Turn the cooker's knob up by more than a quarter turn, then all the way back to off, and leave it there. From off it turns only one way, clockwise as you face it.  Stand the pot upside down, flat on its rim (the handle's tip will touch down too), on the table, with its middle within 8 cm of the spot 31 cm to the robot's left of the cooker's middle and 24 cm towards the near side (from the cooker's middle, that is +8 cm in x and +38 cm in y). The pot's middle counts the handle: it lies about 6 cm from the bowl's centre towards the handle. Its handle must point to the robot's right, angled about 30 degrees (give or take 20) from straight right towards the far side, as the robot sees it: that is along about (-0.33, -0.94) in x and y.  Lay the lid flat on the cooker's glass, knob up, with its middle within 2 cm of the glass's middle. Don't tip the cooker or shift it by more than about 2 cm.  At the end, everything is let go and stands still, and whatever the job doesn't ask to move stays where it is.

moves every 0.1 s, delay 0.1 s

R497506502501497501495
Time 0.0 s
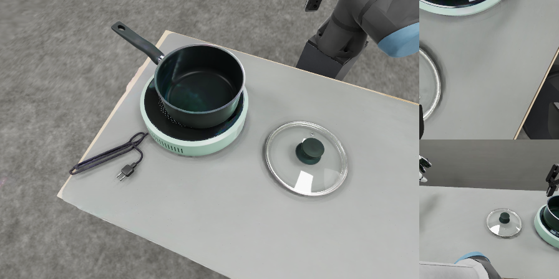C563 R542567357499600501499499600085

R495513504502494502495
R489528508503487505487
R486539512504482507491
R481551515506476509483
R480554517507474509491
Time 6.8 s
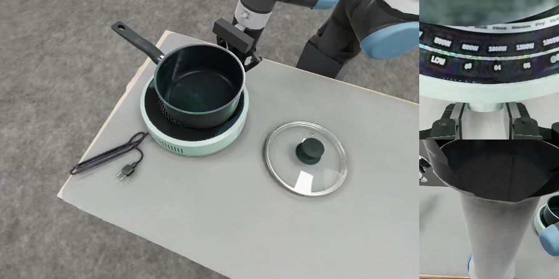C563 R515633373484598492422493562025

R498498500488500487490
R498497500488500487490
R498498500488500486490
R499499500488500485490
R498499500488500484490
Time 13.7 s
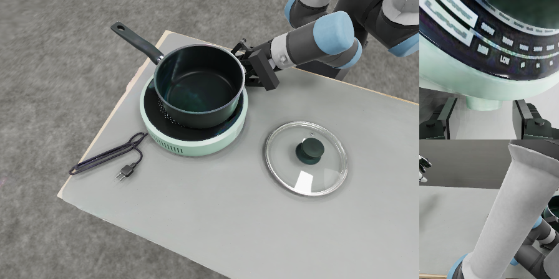C563 R514633373435570529444430544038

R502495499496500495500
R503495499495500495500
R503493499495500494500
R503493499495500493500
R504490500494500492500
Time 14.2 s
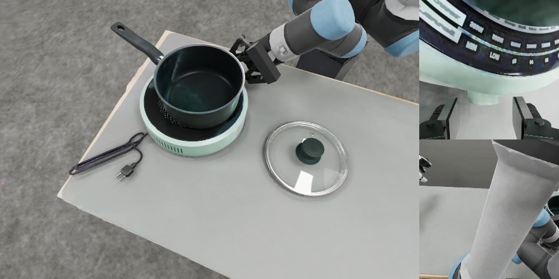C563 R516631372442578524438439549038

R505488501493500492500
R506484503492500490500
R508482505491500489500
R506479506490499488500
R503478506490498489500
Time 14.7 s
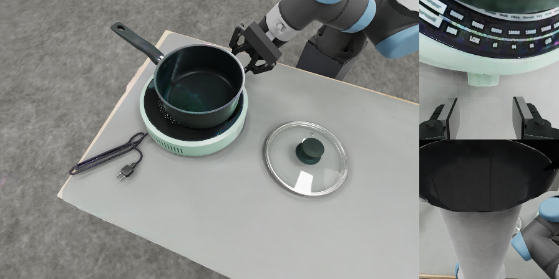C563 R519625374456589513429456555038

R491475509490493489507
R482473512490488489507
R469469516489481490510
R462468518489478491505
R456467519488476491508
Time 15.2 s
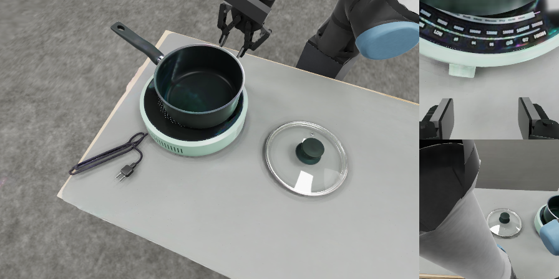C563 R511613379472595490413478544049

R456467519488475491500
R456467519488475491508
R456468519489475491500
R454472515490475492500
R454474511491474494500
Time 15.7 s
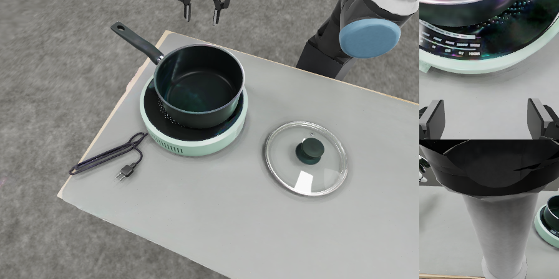C563 R491599388494594466400497509057

R453479504493473496500
R452482500495472497500
R451486493496471498500
R451488490496471499500
R453492483496471499500
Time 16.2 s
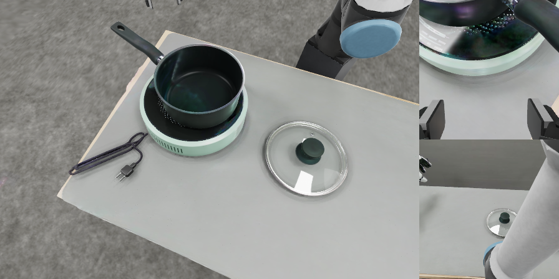C563 R470591387515591460406500466057

R455496478497471499500
R460501473497473498500
R464503471498476498500
R474504477499483499500
R482503483499487499500
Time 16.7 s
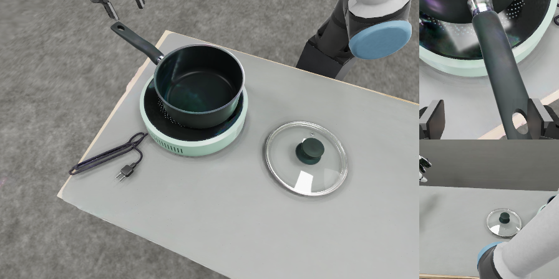C563 R452591377531589466426500433057

R492501493499494500500
R496500497500497499500
hold
hold
hold
